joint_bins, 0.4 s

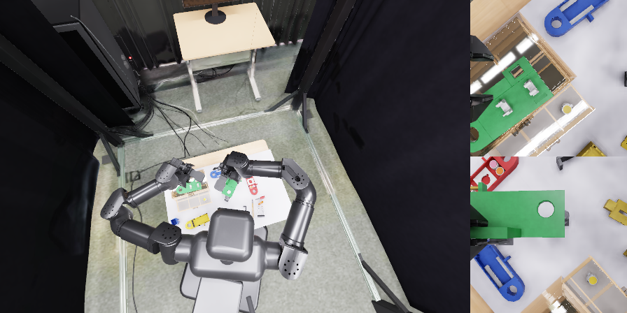R joints -107 -15 114 -104 -19 11 66, 381 36 212, 0 0 -100, 35 94 0, 12. L joints -49 73 -61 -131 -9 34 -88, 359 275 180, -3 -8 -100, -94 35 0, 38. Camera 66 -6 1294, 38 2 -92, 8 -100 2

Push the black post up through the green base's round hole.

137 129 120 118 134 144 131 0 128 128 128 128 128 128 128 93
